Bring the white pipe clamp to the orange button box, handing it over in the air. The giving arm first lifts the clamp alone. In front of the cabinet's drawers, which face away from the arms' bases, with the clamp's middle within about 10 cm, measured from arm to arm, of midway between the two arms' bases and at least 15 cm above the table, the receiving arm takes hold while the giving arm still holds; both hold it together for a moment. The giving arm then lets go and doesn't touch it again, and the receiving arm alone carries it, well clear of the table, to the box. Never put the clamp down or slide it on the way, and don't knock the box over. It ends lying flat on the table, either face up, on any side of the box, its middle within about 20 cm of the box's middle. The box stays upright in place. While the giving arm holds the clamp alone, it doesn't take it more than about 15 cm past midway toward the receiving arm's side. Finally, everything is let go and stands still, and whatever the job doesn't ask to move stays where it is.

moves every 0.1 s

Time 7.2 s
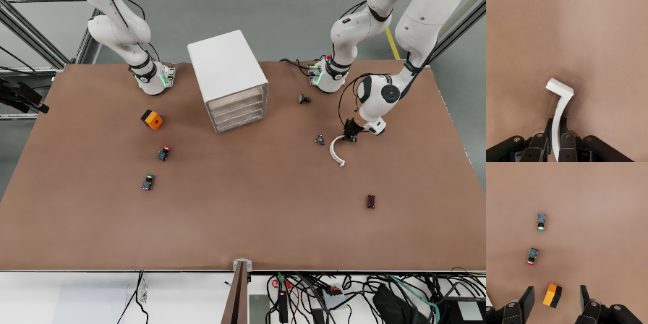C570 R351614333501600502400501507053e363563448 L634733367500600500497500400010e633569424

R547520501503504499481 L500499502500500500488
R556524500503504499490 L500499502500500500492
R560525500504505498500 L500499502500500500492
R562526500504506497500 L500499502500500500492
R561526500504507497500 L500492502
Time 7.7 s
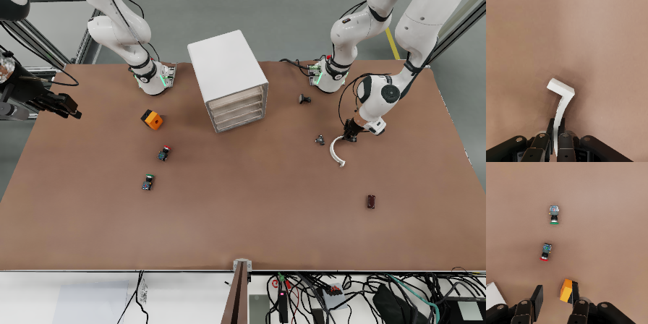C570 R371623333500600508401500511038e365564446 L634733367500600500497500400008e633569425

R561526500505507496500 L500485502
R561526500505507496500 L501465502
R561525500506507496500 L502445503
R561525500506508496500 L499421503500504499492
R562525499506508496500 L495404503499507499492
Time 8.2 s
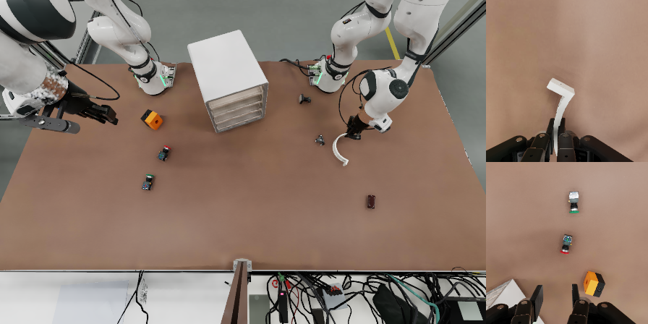C570 R390632334503599514402501517038e368565441 L633724366499600501497501400008e629566434

R562524498506508496500 L479400500499512499492
R562523498507508496500 L462403497498515500492
R563522497507508496500 L438420490498518501492
R564521496507508496500 L422438485499521503492
R564521495507508497500 L410461481500523504492
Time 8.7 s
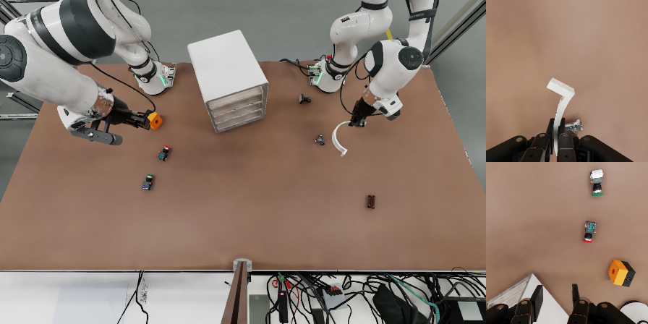C570 R414643336507597523404501526038e372568432 L619691364504600498477499403008e616564466

R564521495507508497500 L404477479502524504492
R565521495507508496500 L401489477503525505492
R565521495507508496500 L399495476504526505492
R565521495507508496500 L398499474505526505492
R565521496507508496500 L398500473505526505492
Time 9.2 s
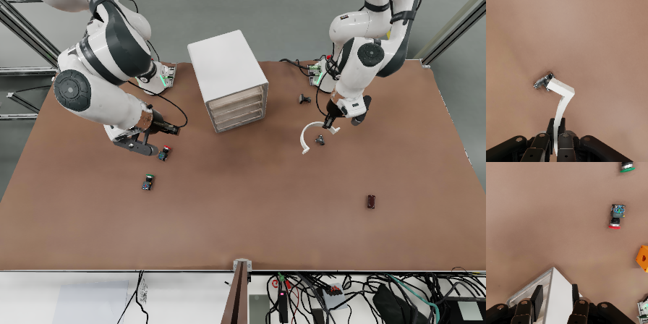C570 R436653336511595530406500534038e377573421 L586686357503600496449498414008e615564461

R565521496507508496500 L400501472505527504492
R565521496507507497500 L401500471505527503492
R566520495506507497500 L401500471505525502492
R567520495505506497500 L400500471506523502492
R567521495505506497500 L399500472506521502492
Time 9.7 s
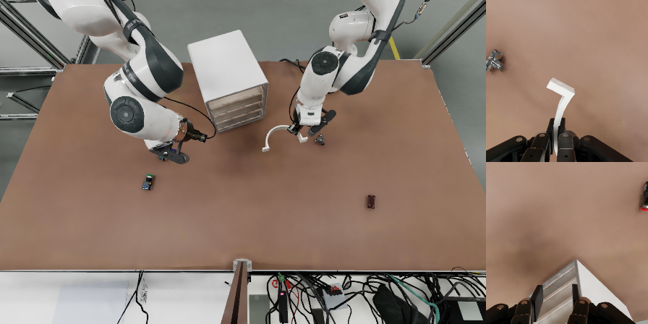C570 R458663336514592536408499540038e384581411 L553685349502600495424499436008e614566439

R567521496504505497500 L398501472506519502492
R562519496503504497500 L405501473505516502492
R558517495502503497500 L413502475505513502492
R545512495502503497500 L433502480505509501492
R534507495501503498500 L451501483504505501492
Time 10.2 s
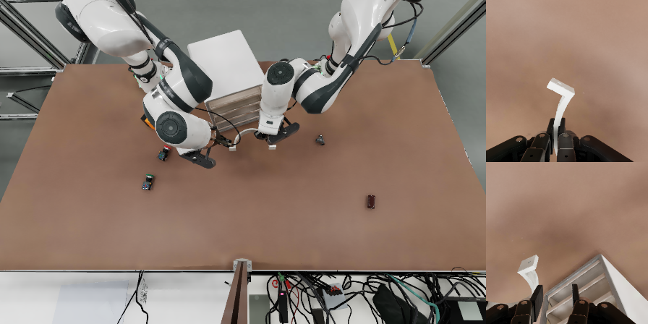C570 R476671336516591538409499542038e393591404 L523685343500600497413499451008e609575417

R522501494501502498500 L471501487503502500492
R513497495 L484499490
R509495496 L492498494
R506495498 L495497496
R506495500 L495498497
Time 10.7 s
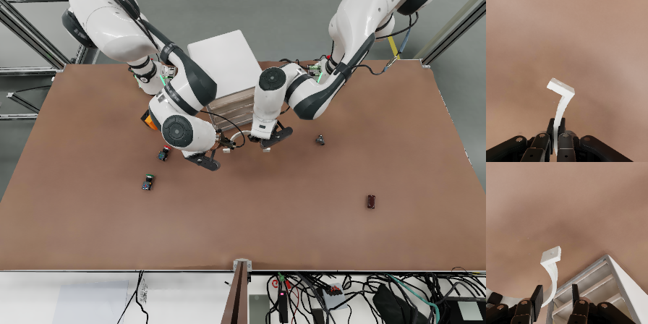C570 R480672335518591538409500542038e395594402 L518686341499600499412499452008e607578412

R505496500 L495498498
R505496501 L495499498
R504498501 L495501498
R503499501 L497502498
R502500501 L499502499
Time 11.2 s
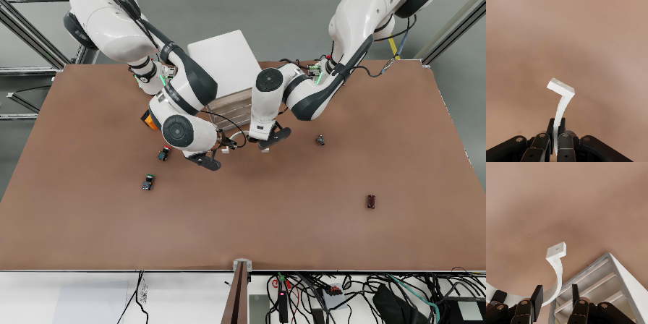C570 R481671335518591538410500543038e395595402 L517685340500600500412500452008e606579411

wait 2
L501498501
L501498501
L501498501
L501498501
L501498501
L501498501
L501498501
L501498501
L501498501
L501498501
L501499501
hold
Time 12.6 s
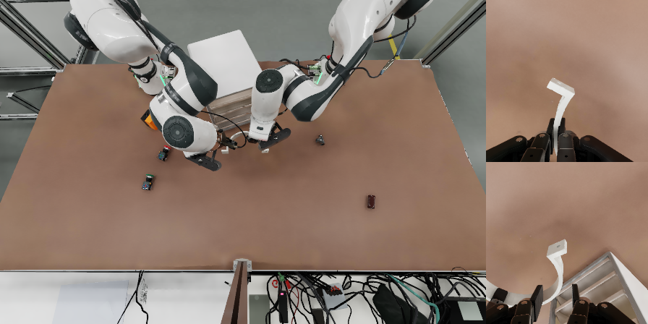C570 R481671335519590538410500543038e395595401 L517685340500600500412500452008e606579411

L502500501
L502501501
L501501501
R500505502 L501501501
R501510504
R503522509
R505534512
R506538514
R505537514
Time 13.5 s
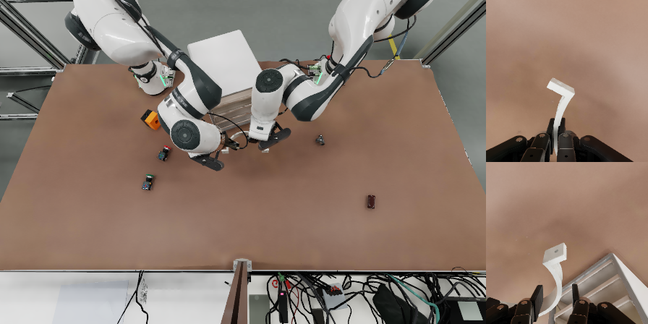C570 R483679338518590539410499544038e396595402 L517685340500600500412500452008e606579411

R504528511
R502519508
R501511505
R500505502
R500503501
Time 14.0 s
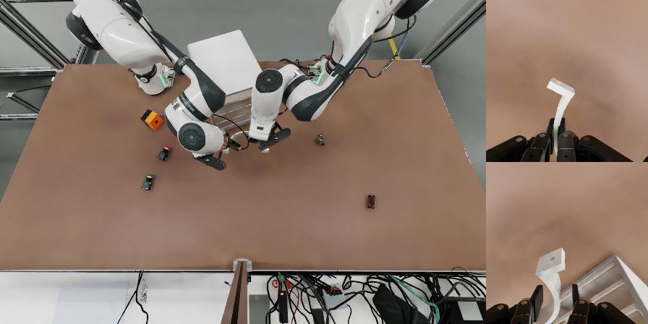C570 R483685340518590539410498544038e396595402 L517685340500600500412500452008e606579411

hold
hold
R500502501
R499501502
R498500502
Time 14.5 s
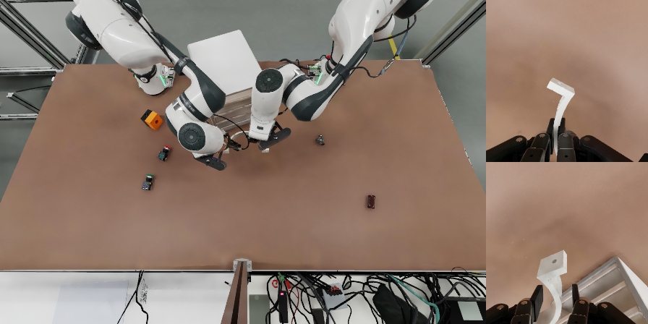C570 R484686340518590539410500544038e396595402 L517685340500600500412500452008e606579411

R498499502
R498498501
hold
hold
hold
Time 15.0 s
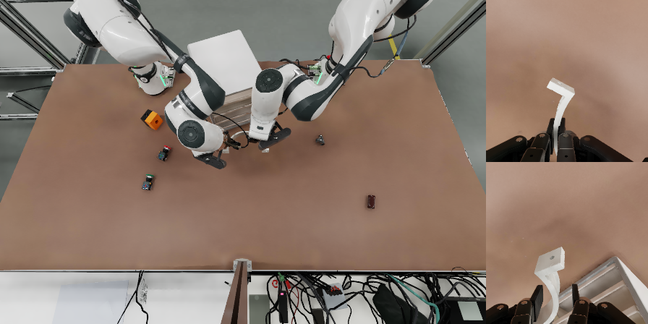C570 R483685341518591538410500543038e396594403 L517685340500600500412500452008e606579411

hold
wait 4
R501500500500500500462
R501500500500500500462
R501501500500500500463
R501500500500500500479
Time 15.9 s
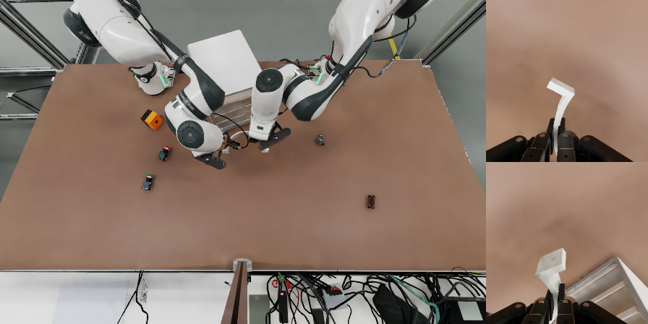C570 R484685340519591538410501543009e396594403 L517685340500600500412500452008e606579411

R500501500500500501492
R500501500500500501492
R500501500500500501492
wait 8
L501500500501500500524
L501499500501500500524
L501492500501500500524
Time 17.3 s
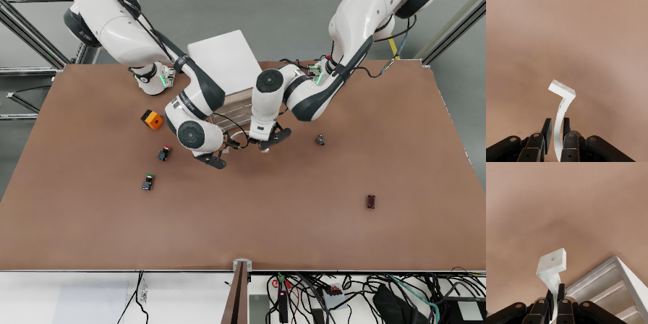C570 R483685341518590539410500543008e396594403 L517685340500600500412500452018e606579411

L500485501501501500513
R493500497 L502465503
R486500498 L505447504
R465501498 L521432505
R444501499 L536425505
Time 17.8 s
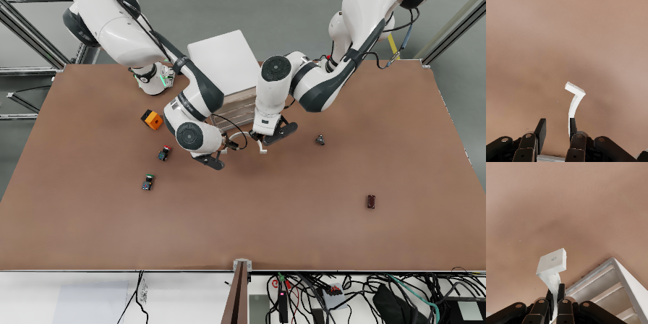C570 R480687340517590539410499544008e394593403 L521672339500600499412500453032e609575417

R419501500499495499492 L557436505
R403499503499491498492 L572451506
R395497506499486498492 L576474509
R394497510499482498492 L574491511
R395498514499478499492 L556500512
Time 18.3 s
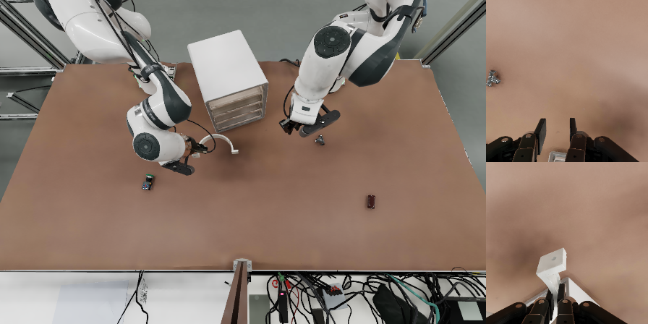C570 R450688337513590541406499534008e384585406 L545657338501600500412501453032e615567433

R397498517498476499492 L537502511
R401499526499474499492 L515501508
R403499534499473498492 L501499505499500503500
R412498553499473498492 L494498503499500503500
R421497569499472498492 L493497502500501503500
